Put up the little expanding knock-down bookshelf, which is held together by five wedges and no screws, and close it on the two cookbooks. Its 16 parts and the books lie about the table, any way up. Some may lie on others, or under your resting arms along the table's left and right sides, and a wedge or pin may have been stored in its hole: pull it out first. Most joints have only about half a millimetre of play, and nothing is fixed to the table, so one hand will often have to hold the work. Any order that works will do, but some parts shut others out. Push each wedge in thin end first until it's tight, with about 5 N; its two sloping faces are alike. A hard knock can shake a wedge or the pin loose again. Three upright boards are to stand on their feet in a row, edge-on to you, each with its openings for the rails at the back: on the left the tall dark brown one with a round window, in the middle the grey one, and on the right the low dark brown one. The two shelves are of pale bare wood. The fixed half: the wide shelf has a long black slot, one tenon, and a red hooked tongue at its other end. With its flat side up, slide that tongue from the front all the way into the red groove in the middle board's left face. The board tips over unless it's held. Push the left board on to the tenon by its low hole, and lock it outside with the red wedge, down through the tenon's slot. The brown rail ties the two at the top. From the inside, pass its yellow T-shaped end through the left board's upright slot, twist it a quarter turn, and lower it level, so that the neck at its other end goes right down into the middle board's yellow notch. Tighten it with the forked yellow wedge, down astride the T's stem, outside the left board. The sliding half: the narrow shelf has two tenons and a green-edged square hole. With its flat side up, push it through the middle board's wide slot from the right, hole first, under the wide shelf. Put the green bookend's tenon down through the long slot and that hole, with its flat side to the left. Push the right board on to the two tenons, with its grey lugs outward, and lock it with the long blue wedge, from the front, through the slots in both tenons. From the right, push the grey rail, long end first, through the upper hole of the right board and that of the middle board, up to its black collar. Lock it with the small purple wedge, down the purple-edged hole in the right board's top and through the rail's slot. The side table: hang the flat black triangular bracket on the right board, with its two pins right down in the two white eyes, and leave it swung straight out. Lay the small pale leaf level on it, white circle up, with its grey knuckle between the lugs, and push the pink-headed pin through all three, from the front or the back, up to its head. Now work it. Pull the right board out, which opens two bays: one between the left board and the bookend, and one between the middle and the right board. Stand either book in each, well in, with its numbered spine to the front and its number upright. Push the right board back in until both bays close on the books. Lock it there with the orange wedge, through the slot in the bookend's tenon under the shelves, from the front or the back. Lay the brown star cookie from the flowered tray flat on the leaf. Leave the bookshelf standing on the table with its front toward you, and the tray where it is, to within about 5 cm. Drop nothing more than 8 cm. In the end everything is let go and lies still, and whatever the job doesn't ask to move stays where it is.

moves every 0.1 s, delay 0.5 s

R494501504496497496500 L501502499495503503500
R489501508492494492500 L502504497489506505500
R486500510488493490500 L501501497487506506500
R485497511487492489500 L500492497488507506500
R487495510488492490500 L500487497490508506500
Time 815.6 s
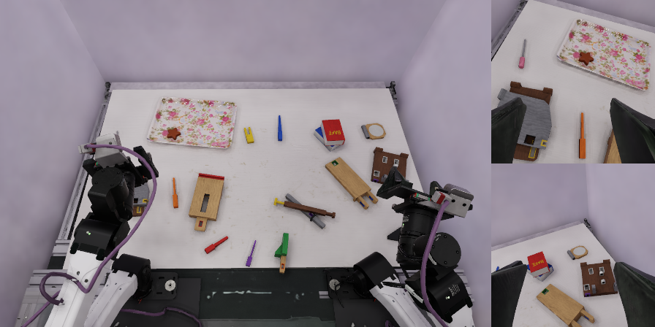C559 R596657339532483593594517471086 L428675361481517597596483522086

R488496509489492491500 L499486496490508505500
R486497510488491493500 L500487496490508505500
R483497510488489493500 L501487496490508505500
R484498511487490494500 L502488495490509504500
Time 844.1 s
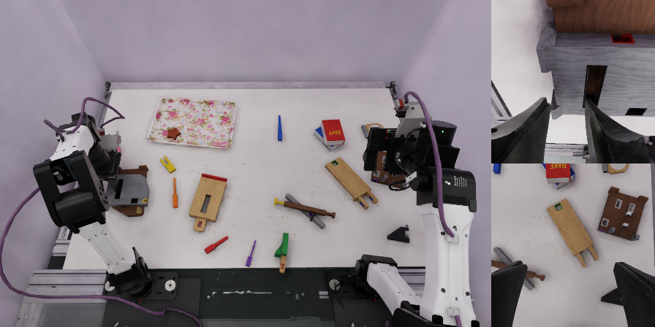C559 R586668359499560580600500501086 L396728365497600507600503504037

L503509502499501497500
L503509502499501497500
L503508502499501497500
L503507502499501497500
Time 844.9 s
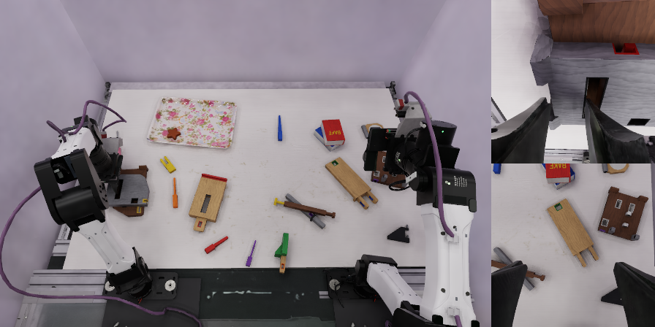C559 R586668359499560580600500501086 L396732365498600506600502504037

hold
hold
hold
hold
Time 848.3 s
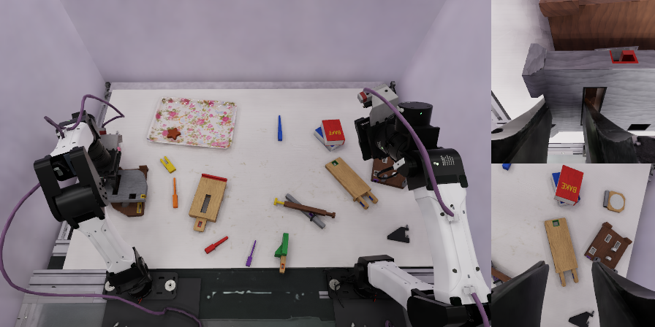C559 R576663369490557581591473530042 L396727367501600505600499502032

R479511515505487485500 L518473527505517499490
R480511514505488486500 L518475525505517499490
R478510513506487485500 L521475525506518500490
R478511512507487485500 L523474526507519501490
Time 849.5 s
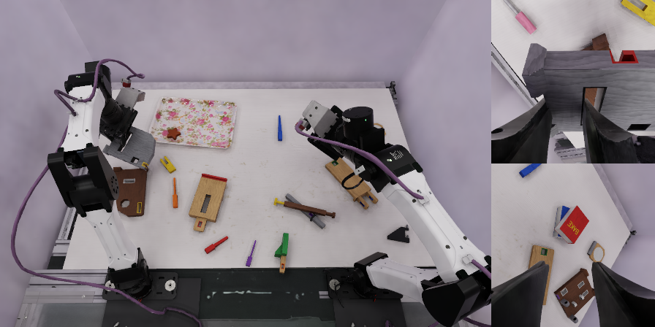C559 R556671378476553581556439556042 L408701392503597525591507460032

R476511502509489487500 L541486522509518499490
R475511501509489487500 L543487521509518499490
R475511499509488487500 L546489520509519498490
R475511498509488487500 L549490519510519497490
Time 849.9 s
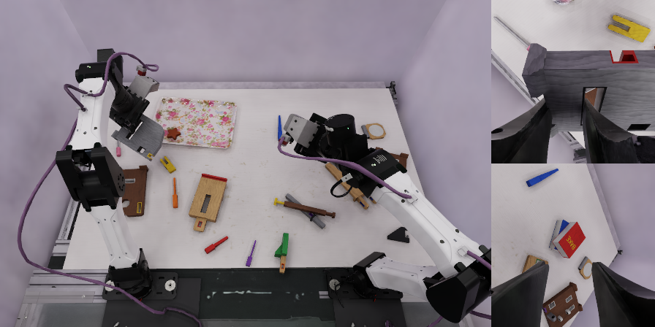C559 R547674378471551581540430559042 L416694400506595532584513447032

R475510497510488488500 L549491519510519497490
R474511495510488488500 L551493518510520496490
R473512494510488488500 L552494518510520496490
R475511494510489488500 L550495516510520495490
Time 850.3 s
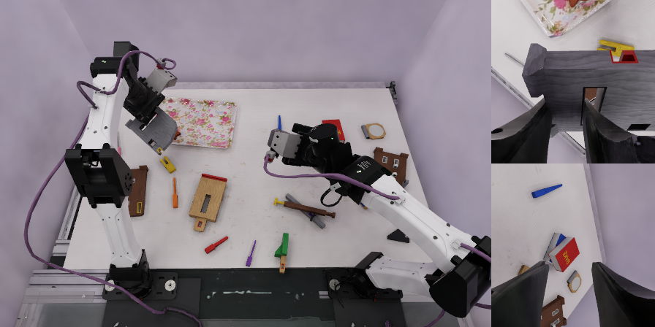C559 R539677377466550580524422558042 L428691405511592537574517435032

R474511492511489488500 L551496512510521495490
R474511490512488488500 L552497509510522495490
R477510490511489489500 L547499507508520495490
R476511488512489488500 L549503501507521495490
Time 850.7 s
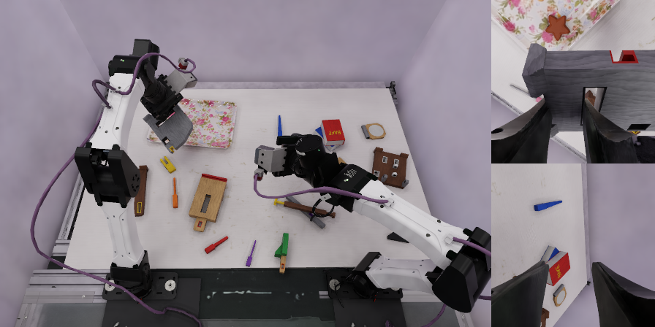C559 R530680375460548578507416554042 L441690408520591538561519423032

R475511487513488488500 L549506496506522495490
R478510488511490490500 L542508496505520496490
R477511485512489489500 L544505490505522496490
R476510484513489489500 L545500488506523495490
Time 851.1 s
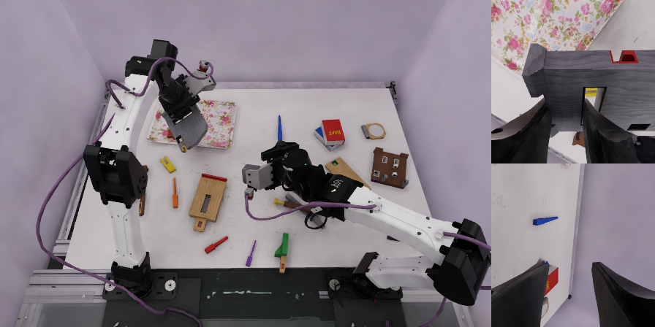C559 R521684371454546576490412547042 L455689410529588538546522414032

R479509485512490491500 L539500488506520495490
R478512482512489490500 L540499481506521495490
R478511482514489491500 L540497477506522495490
R482509484513490492500 L534492478507520495490
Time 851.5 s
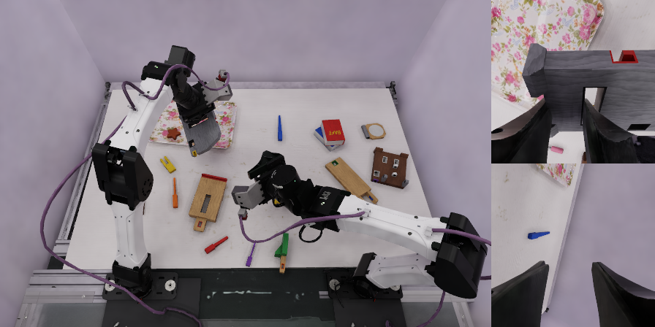C559 R512688365448544573474410535042 L468693408538587532528522407032

R480514483511490492500 L535489473507521494490
R480515483510490492500 L533489469507521493490
R482515485509491493500 L530490469506520494490
R482520490508492493500 L528492464505520494490
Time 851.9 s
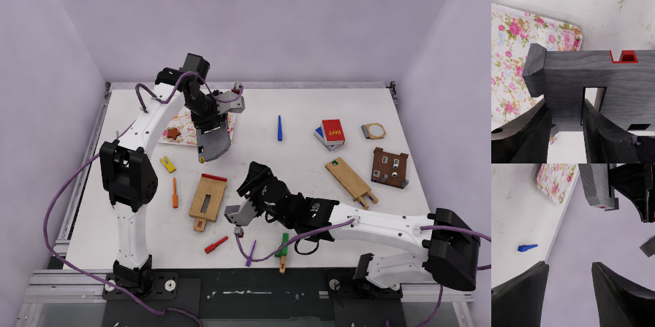C559 R506691359443541571463410523042 L477698404543587524512521403032

R483521497507494493500 L527493463504519495490
R482521501507495494500 L524496460503517495490
R487516501505496496500 L519493470503513495490
R493506501504498499500 L516493474503511495490
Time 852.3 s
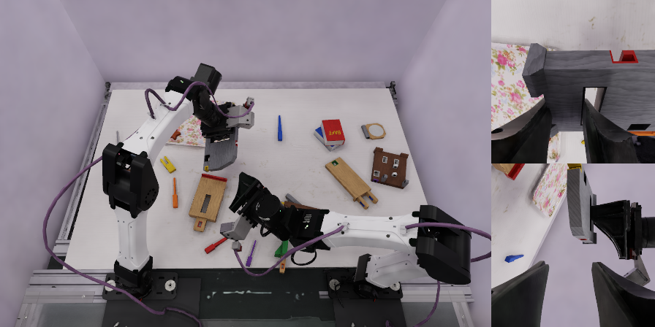C559 R498696352437540567453412508042 L486700394548586515492521403032

R497499500503498501500 L513493478503509495490
L511496477502509496490
R500502499 L510496478502508496490
R501503498 L511494480502507495490
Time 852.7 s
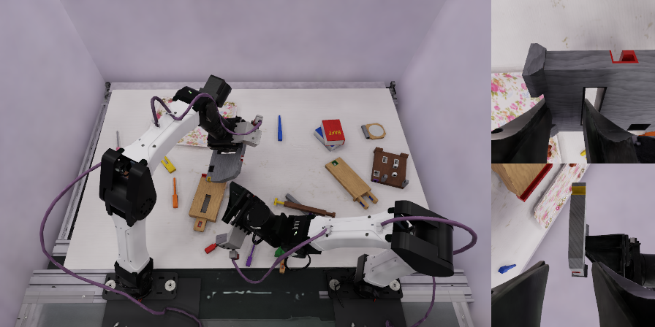C559 R494702351436541565447415502042 L491701385550586508479521405032

R501504498 L510494482502506495490
R501503499 L509493484502505495490
L509493485503505495490
L509494485502506495490
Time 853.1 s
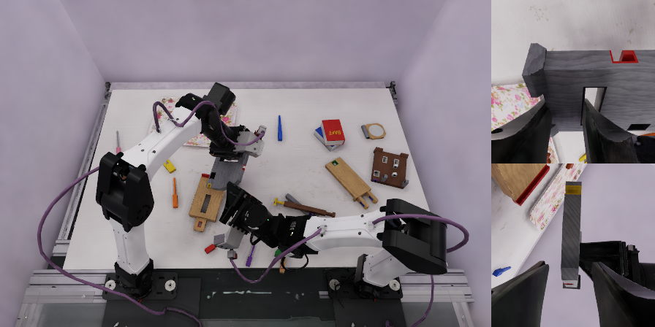C559 R492702352435539565448415499042 L493703379550587504471521406032

L508494485502505495490
L507493489502504495490
L506493490502504495490
L506492492502503495490
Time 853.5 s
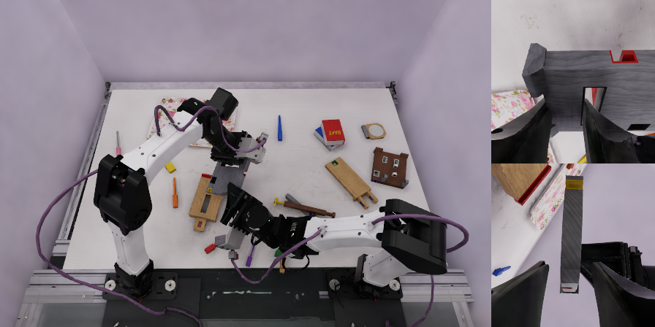C559 R493703352435539565447415498042 L494703376550587502469520407032

L507492493502503495490
L506493493502503495490
L506493493502503495490
L506493493502502495490
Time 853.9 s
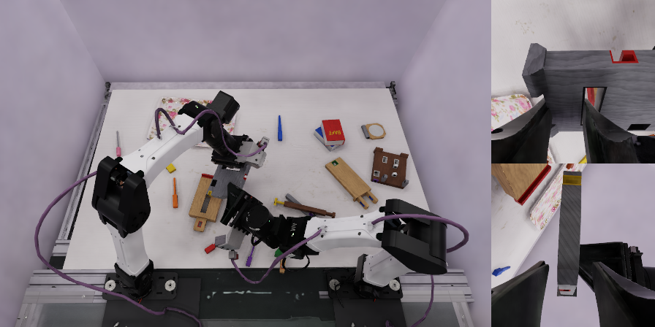C559 R493703352435539565447415498042 L495704374550587501466520408032

L505494496501502496490
L504497499
L501501501
L500503502
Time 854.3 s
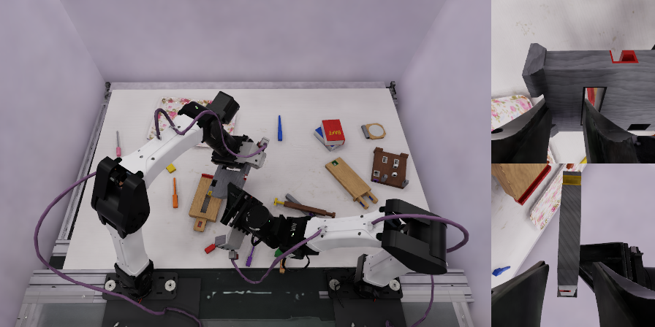C559 R493703352435539565447415498042 L495703373550586501466521408032

L499503502
L499503501
L499503501
L500503501
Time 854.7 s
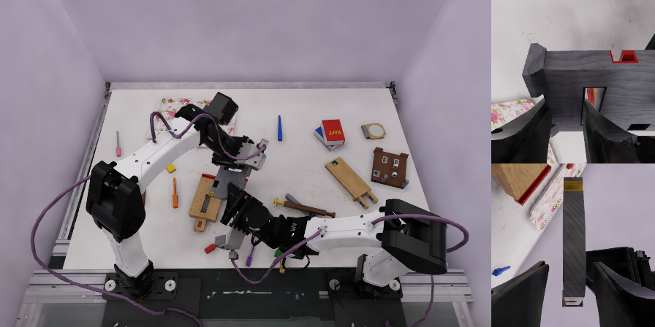C559 R493703351435539565447415498042 L496701372554584501465524410032

L500503501
L500503501
L500503501
L500502501
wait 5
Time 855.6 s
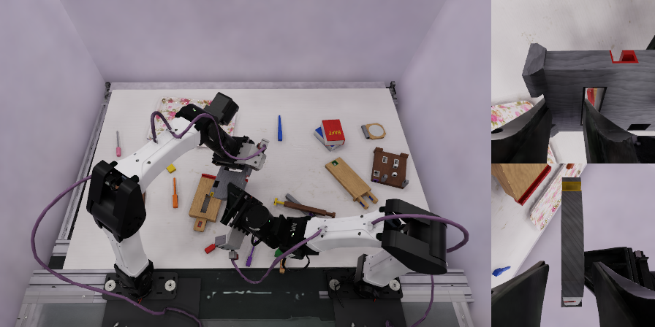C559 R493703351435539565447415498042 L497702372554584501464524410032

hold
R492503505499500500491
R487506509499500500491
R483507511499500500494
R480501513
R484499514500501502500
R487497515
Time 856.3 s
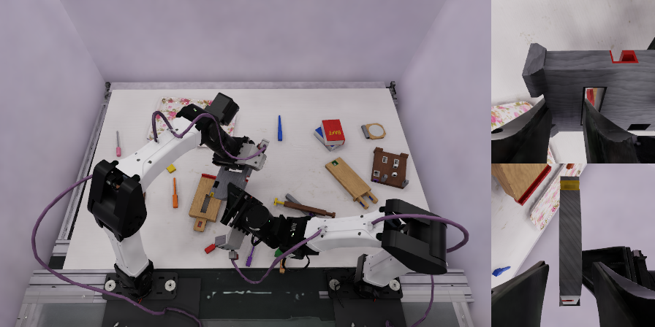C559 R493703351435539565447415498040 L497702372554584501464524410032

R489496514
R490496513
R490496513
R490497514500502501500
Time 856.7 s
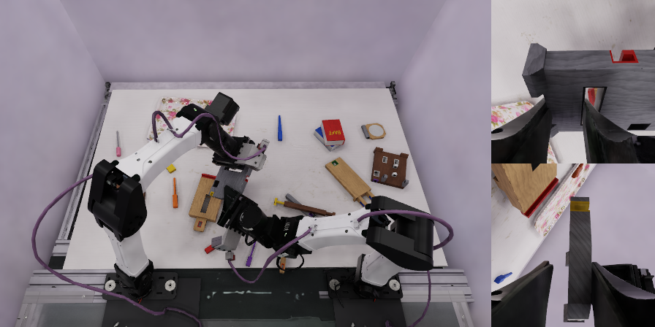C559 R489708352435542564445417499034 L497702372554584501463524410032

R490497513
R492496511
R495494509
R496494508
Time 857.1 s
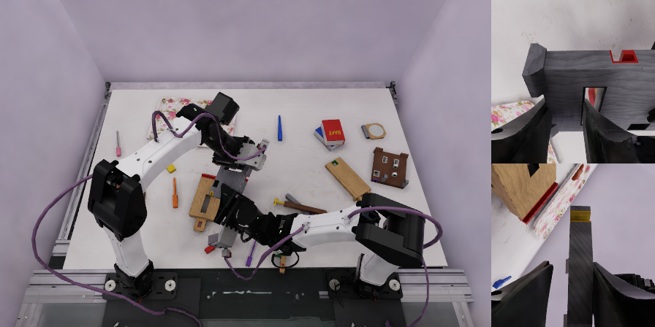C559 R487709355435542564445417499034 L497702372554584501464524410032

R496493508
R497494507
R497496503
hold
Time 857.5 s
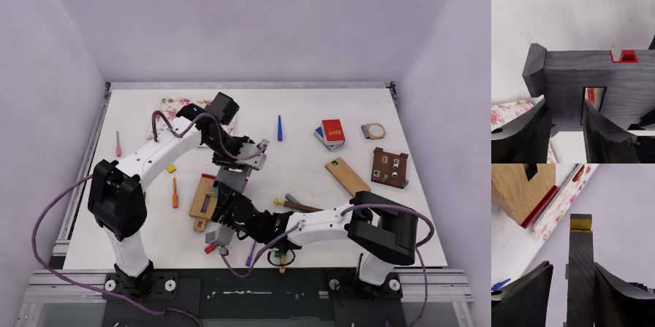C559 R485710356436542564444417499034 L497702372554584501464524410032

hold
hold
hold
hold
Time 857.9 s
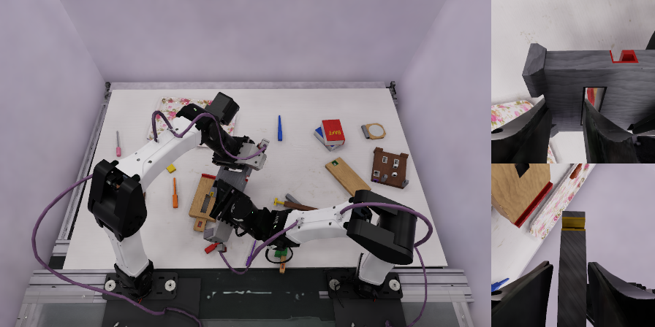C559 R485708358436541565445416499034 L497702372554584501464523410032

hold
R500499500500500501466
R500499500500500501466
R500499500500500501478
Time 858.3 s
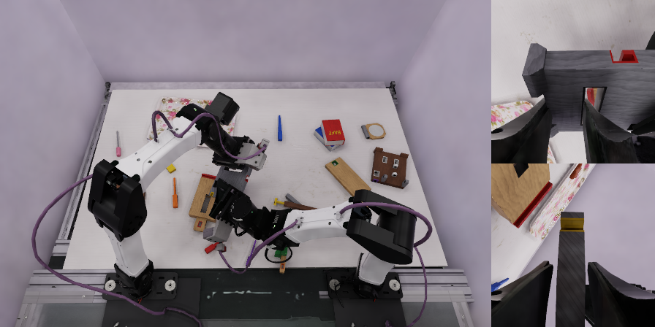C559 R484708358436542565445416500034 L497702372554584501464523410032

R500500500500500501483
R500500500500500501483
R500500500500500501483
hold
hold
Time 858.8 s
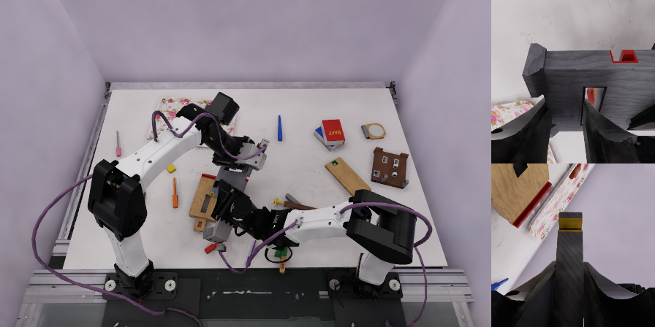C559 R484708358436541565445416500018 L497702372554584501464523410032

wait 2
L499500499500500501514
L499501498500500501507
L495497497499500501506
L491493496
R501496500 L487488496
R502497501 L485483497
R502497501 L481476501
R502498500 L477472503501500501500
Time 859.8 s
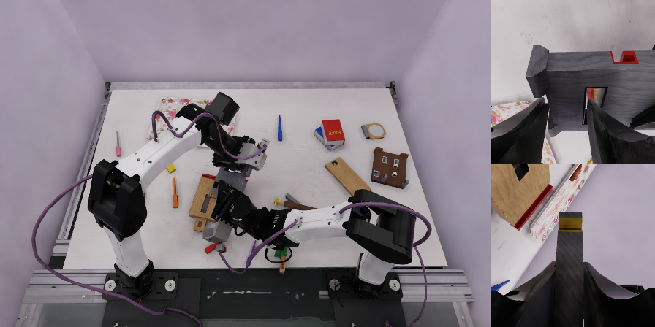C559 R484709358436542564445416500018 L497702372554584501464524410040

R506491503497505502490 L468473504500499504500
R510484506493509504490 L460477504498498508500
R511481507492510504490 L461484502497498510500
R509475510493512507490 L461498506497496511500
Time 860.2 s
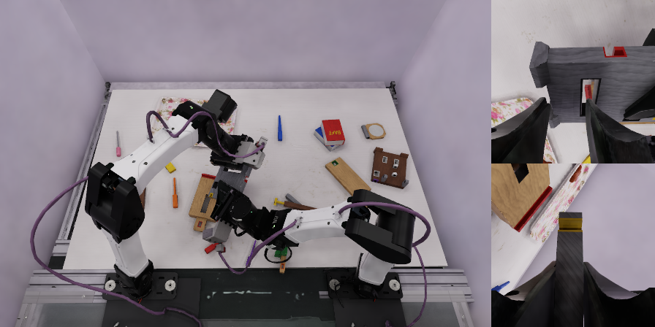C559 R484709358435542564446416500018 L495697371554584501465524410038

R506471513494512510490 L461514510497495513500
R506473513495513512490 L457522517497493514500
R508476513494513512490 L456522523499492514500
R508476513494514513490 L453526524499491514500
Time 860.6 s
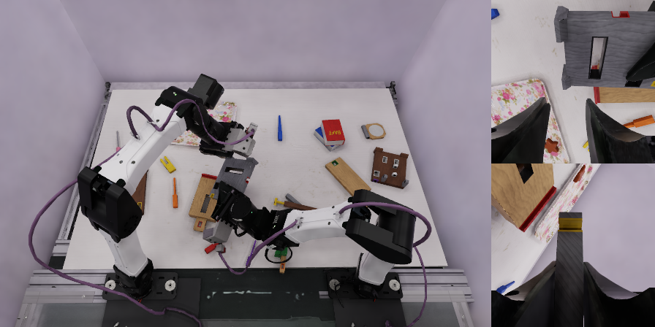C559 R485710358437544564446416504018 L488686374555583505467527410038

R508474514494514514490 L451528525499491515500
R508473514495515515490 L448531524499490515500
R506476512496512512490 L459530518498493514500
R507478511496512512490 L458534515496493514500
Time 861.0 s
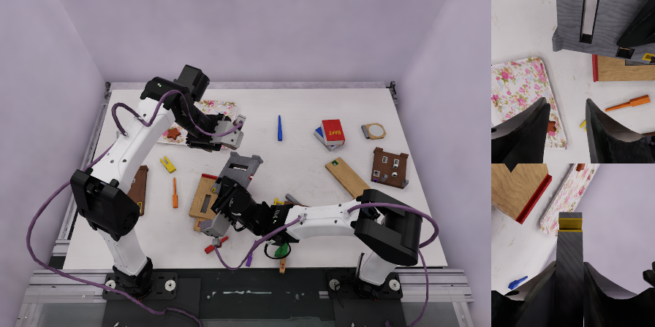C559 R487706360440544567454412516018 L478683377550586508471526408038

R507479511496512512490 L457536513496493514500
R508479512495514514490 L449539514495492515500
R506479511497512511490 L456536512495493514500
R506479511496512512490 L456534510496493514500
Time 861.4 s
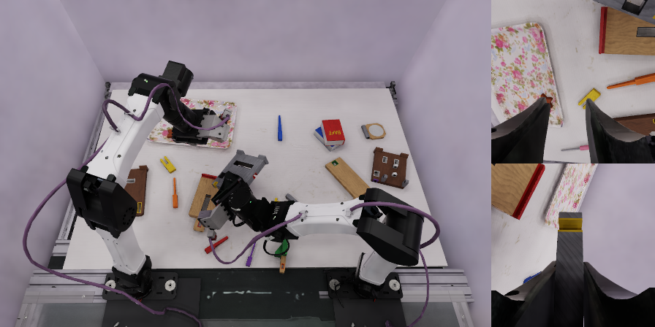C559 R489704363443542571466410527018 L466686383543589515479526406038

R507480511496512512490 L455535508495493514500
R508482512495513514490 L447539506494492515500
R507483511497512511490 L454533506495493513500
R506483511497512512490 L454533504495494513500
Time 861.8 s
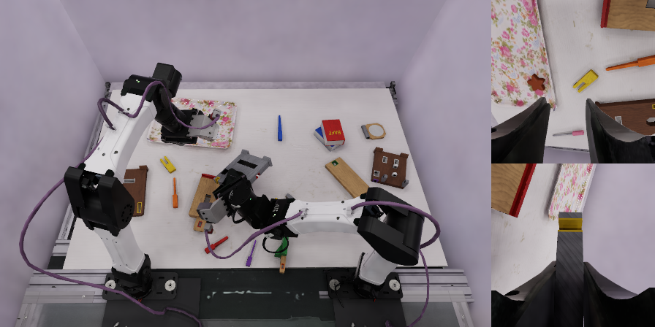C559 R490704365446541573476409533018 L457690385536592517483524404038

R506483511496512512490 L454534501494494513500
R507484512496513514490 L448538500493493514500
R506485510497511511490 L455533499493494513500
R506487510497512511490 L455534498493494513500
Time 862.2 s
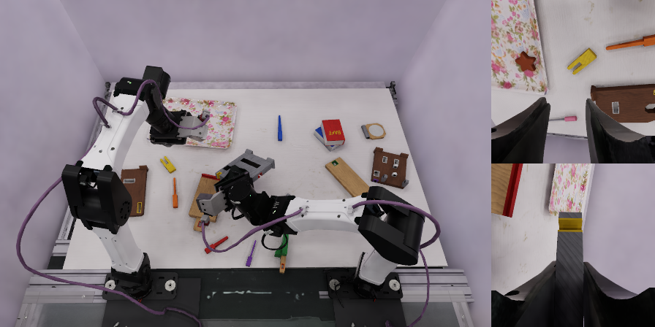C559 R492703367448540576488409540018 L447694387528594518489522403038

R505487510496512512490 L455536496493494513500
R506486512496514514490 L448541493492493513500
R505488510497511511490 L456535493492494512500
R506490510497512511490 L458536491492495511500
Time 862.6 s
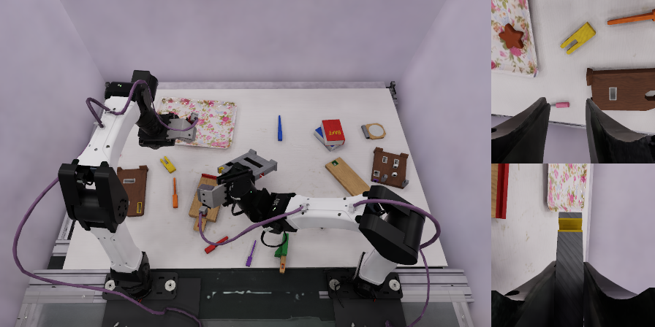C559 R493702369452538579501410544018 L436699388521596518495520402038

R506492510496512511490 L460539489491495511500
R506492511496513513490 L455547484489494511500
R506492513495514514490 L457552482488494510500
R506494513495515514490 L463556482489495509500
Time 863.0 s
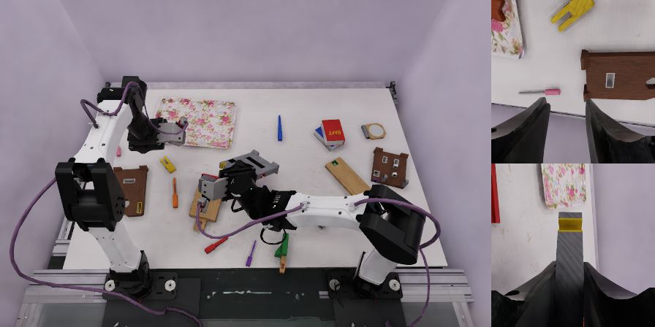C559 R494701371455536581515413547018 L426704387513598518501518402038

R506495512495514514490 L471556482489497508500
R507496512495515515490 L479544485491498507500
R508496513495517517490 L483530490493499506500
R508496514495518519490 L486519493495500506500
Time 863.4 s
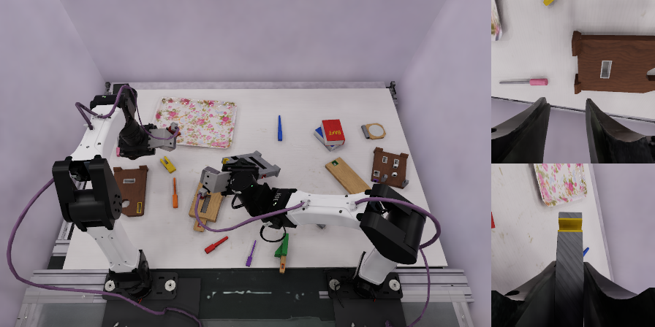C559 R496700372458535584528417548018 L416711385507599515506515401038

R507495515495519520490 L488517491494500505500
R507495515496518521490 L488517489493500505500
R507494515496518521490 L488517487492500505500
R507494514496518522490 L490516488493500504500
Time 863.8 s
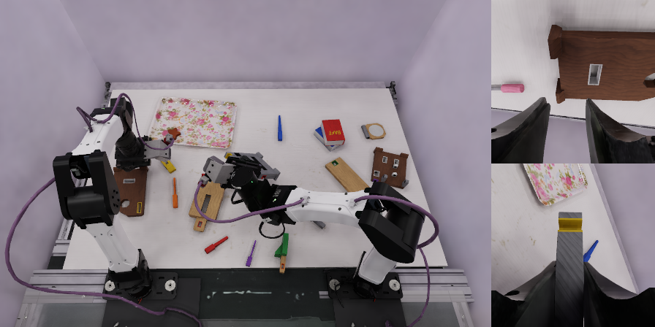C559 R498700375463533587545425548018 L411722382504599510510509401038

R506493515497518522490 L493511491494500503500
R505493515498518523490 L497505495497500502500
R505494515498518523490
R505495516499519524490
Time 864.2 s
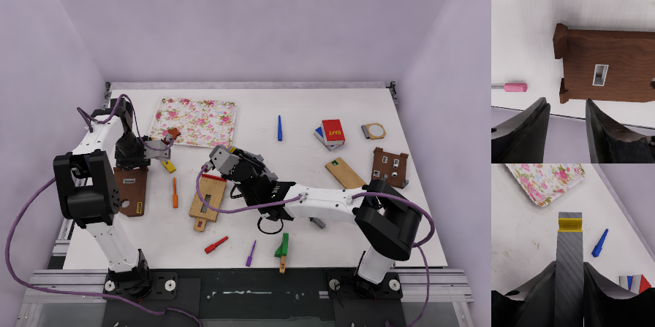C559 R500701378470532590565438544018 L410723383503599511510510401038

R504493517500519525490
R504492518501519526490 L502499500
R504492518501519527490 L502499500
R504494518502518526490 L502499501
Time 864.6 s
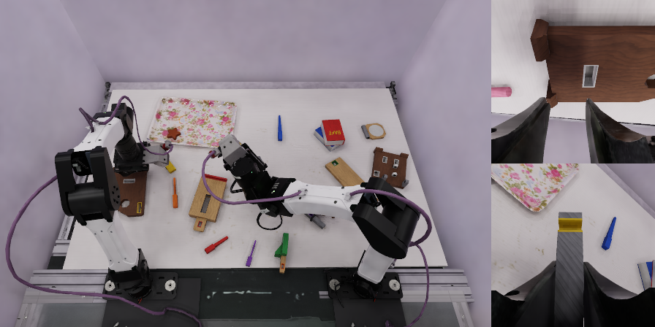C559 R501701381477531592581454535018 L408727380499600505510505401038

R503497519503517525490
R503502515503514519490
R502505512502511514490
R503505509502508509490
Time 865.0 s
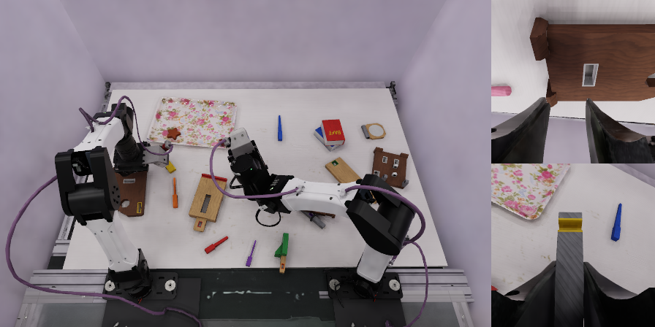C559 R503703384485529594593473523018 L407727380499600505510505401038

R503505506502507506490
R505507506501506504490
R506509504500506503490
R507512504500505502490
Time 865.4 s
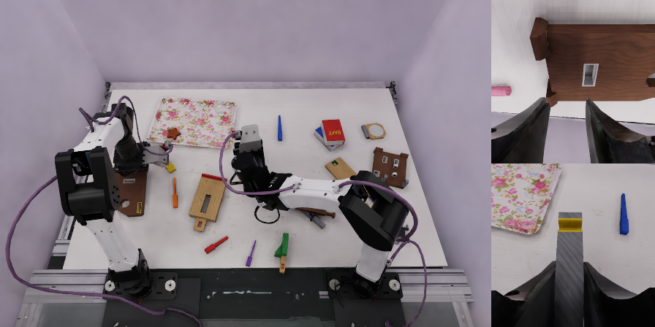C559 R504705388492527596599492510018 L407727380499600505510505401038

R508514503500505501490
R508512502499505500490
R508509502499504499490
R507505502500504499490
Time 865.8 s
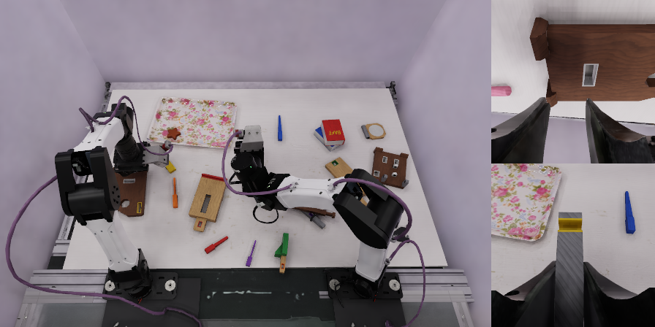C559 R503706389494525597600499507018 L407727380499600505510505401038

R507504502500504498490
R507504502500504498490
R507505501499503498490
R506505501499503498490
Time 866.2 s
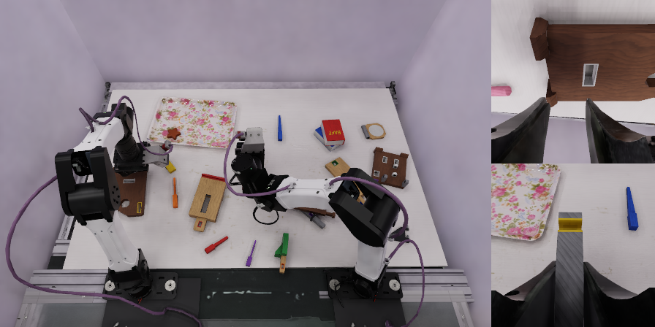C559 R503708390494525597600502505018 L407727380499600505510505401038

R505505501
R503504500
R502504499
R501502499
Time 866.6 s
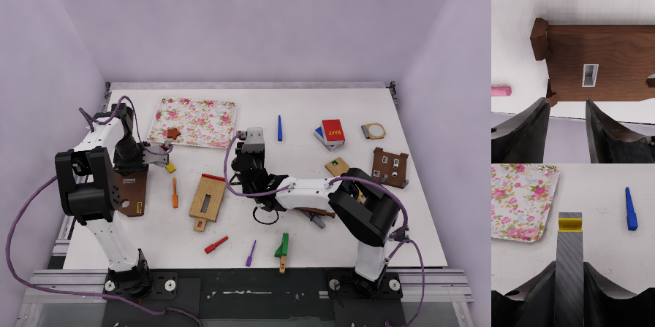C559 R504708390495524597600502504018 L407727380499600505510505401038

hold
hold
hold
hold
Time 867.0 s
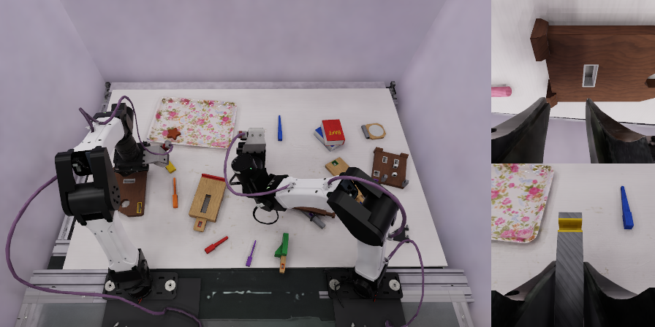C559 R505709391498525597600502502018 L408727380499600505510505401038

R499498500
R499498500
R499498500
R499498500
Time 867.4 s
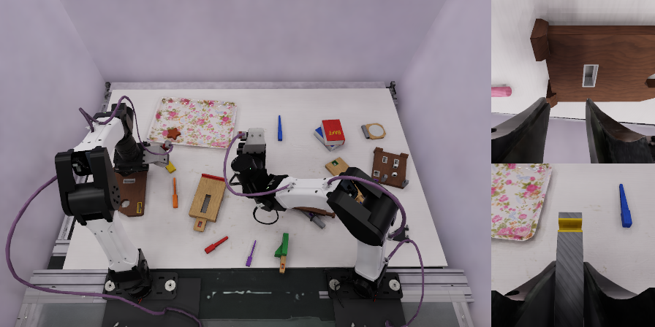C559 R505710390498526597600500502018 L408727380499600505510505401038

R499498500
R498501501501500501490 L500506503501500500507
R498504501502500502490 L500512505502501499507
R497504501502500502490 L500514505502501499505
R498508501 L500519502
R499511499 L502522497
R500511499 L502523495497501499500
R500510499501500500490 L501523494496501500500
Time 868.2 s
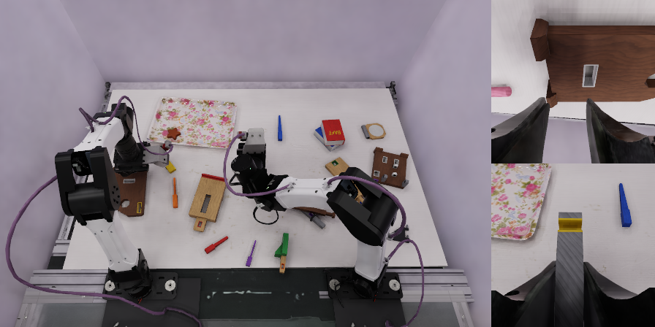C559 R505710390498526597600500502018 L408727380499600505510505401042

R499508499 L501523494495501500500
R499506499 L501521492495501500500
R500505499 L501521491495501500500
R500504499 L500521491495501500500
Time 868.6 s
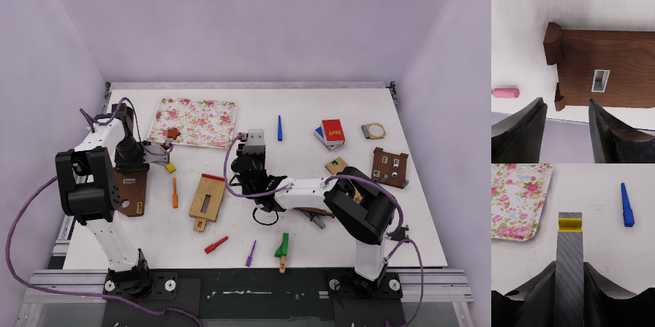C559 R505711391498525597600501502018 L408728383500600509510509401044

R500503499 L500520492496501500500
R500503499 L500518492496501500500
R500504499 L501516492496501500500
R500504499 L501514492496501500500
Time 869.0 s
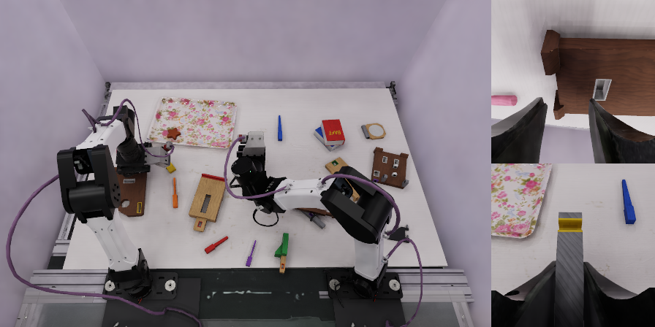C559 R505713391498525597600501502018 L408731383500600508510508401044

R499502499 L501513492496501500500
L500513492496501500500
R499501499 L500513492496501500500
R499501498 L500513492496500500500
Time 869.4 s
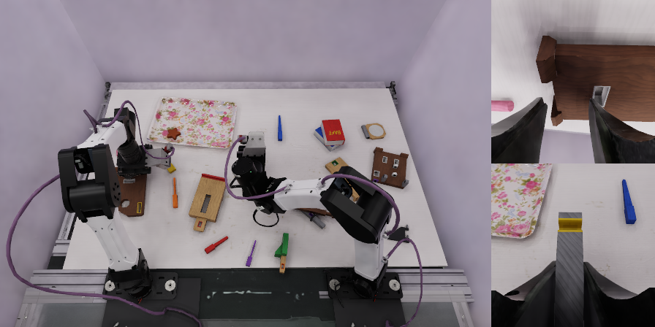C559 R505713391498524597600502502018 L408733382500600508510508401044

R500501499 L501513492496500499500
L501512492496500499500
L501512492496500499500
L501512492496500499500
